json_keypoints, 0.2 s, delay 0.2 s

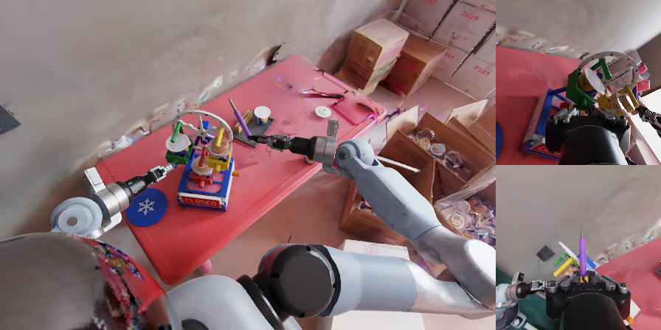R 378 -413 269, 82 56 -13, 35 -66 -66, 15. L 466 -182 216, 31 -86 -41, -49 -51 71, 16. Camera -22 -100 883, 44 -33 -83, -59 -81 0
{"right": {"points": [279.4, -480.1, 285.0, 371.4, -401.1, 280.8, 383.6, -424.5, 257.4]}, "left": {"points": [429.0, -79.2, 264.8, 456.9, -191.6, 228.6, 474.5, -173.3, 203.2]}}

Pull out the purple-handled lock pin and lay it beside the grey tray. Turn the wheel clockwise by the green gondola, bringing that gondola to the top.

{"right": {"points": [291.3, -490.1, 241.0, 382.3, -418.0, 209.1, 388.5, -433.4, 198.0]}, "left": {"points": [429.0, -79.2, 265.0, 460.7, -187.5, 223.2, 470.5, -177.4, 209.1]}}
